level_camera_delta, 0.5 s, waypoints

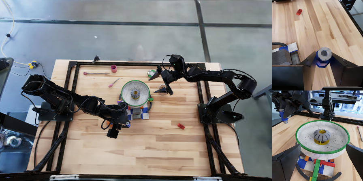R 103 840 422, -89 34 -30, -33 -2 94, 78. L -40 864 202, 67 71 -19, -28 1 -96, 22. Camera 1024, 1 91 42, 100 -1 0

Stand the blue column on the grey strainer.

R500500500500500500501 L514456595499432498478
